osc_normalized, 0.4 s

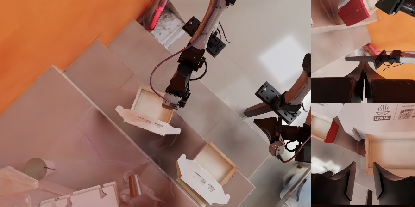R 347 -100 274, 66 36 -66, 37 -92 -12, 35. L 187 182 328, 55 -76 -35, -30 -57 77, 0. Camera 522 -57 1543, -9 -8 -99, -69 73 0

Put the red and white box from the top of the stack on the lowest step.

[-0.039, -0.015, -0.175, -0.001, 0.000, 0.000, 0.20, -0.004, -0.004, 0.007, -0.004, 0.006, 0.006, 1.00]
